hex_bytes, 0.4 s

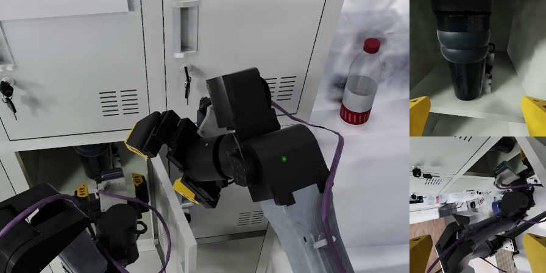R -48 522 414, -70 61 37, 62 78 -10, 92. L -176 810 588, -28 6 96, 96 -1 28, 93. Camera 1112, 3 74 67, 100 -3 0

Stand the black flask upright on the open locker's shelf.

80080080080080080000188E8126967F87907FE000
